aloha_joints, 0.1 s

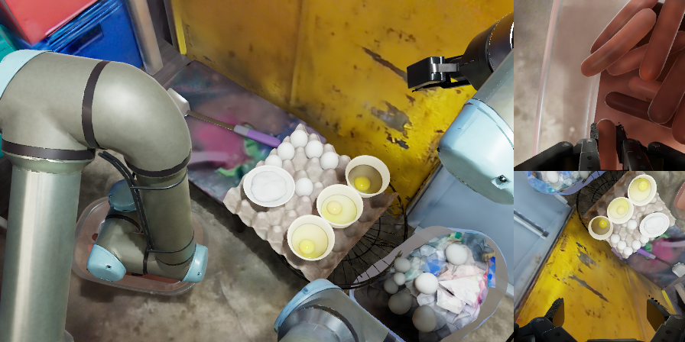R joints 45 -127 111 -96 -71 -42, 371 -264 727, 48 -1 -88, -2 100 -2, 87. L joints 77 -34 136 -182 -89 83, 341 269 54, -16 6 -99, 98 -9 -17, 21. Camera -17 16 1232, 46 -3 -89, -4 -100 1
[1.344, -0.602, 2.381, -3.178, -1.555, 1.454, 0.23, 0.789, -2.221, 1.933, -1.667, -1.244, -0.730, 1.00]

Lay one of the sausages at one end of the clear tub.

[1.333, -0.556, 2.393, -3.246, -1.574, 1.581, 0.23, 0.789, -2.221, 1.933, -1.667, -1.244, -0.730, 1.00]
